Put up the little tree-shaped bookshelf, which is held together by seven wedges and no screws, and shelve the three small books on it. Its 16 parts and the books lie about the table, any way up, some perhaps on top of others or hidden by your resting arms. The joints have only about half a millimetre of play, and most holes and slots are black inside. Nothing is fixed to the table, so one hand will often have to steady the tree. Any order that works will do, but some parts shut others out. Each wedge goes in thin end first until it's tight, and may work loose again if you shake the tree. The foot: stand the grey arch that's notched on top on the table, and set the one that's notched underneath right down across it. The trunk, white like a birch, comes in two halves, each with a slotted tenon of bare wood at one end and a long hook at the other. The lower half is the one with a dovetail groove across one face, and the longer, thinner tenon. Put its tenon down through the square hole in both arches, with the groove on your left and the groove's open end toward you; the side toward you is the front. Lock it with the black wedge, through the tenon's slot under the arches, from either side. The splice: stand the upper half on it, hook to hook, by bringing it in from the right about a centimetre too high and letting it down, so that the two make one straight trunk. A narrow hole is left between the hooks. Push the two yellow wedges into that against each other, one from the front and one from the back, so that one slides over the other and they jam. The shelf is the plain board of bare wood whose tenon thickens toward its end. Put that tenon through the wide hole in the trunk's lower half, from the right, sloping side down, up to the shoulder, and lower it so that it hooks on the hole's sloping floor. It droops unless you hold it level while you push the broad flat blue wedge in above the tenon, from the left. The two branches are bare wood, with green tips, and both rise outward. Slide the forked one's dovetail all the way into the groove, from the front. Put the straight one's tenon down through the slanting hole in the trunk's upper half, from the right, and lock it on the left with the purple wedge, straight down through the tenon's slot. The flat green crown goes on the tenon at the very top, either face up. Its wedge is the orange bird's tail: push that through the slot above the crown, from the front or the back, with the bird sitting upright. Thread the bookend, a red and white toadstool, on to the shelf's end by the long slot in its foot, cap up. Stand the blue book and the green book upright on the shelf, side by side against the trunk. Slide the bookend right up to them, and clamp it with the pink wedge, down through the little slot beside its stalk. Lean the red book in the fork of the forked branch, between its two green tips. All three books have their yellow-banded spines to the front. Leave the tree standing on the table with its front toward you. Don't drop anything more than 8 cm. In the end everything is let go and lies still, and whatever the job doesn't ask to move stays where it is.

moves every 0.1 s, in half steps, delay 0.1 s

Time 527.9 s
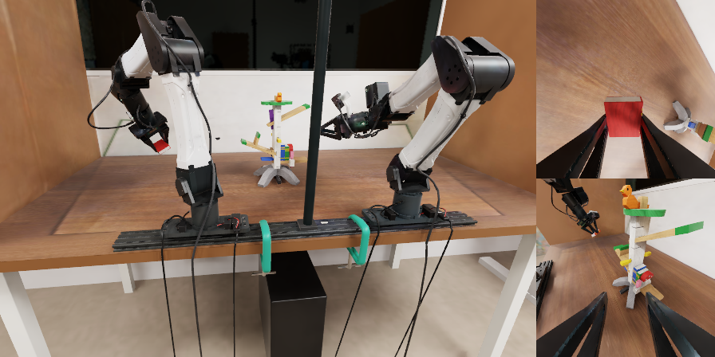C520 R541545475410526536537498593050 L415558477514588546574460554039

L585450523539550497490
L588452519539550497490
L588452521539552497490
L590454520541552498490
L590454518542552496490
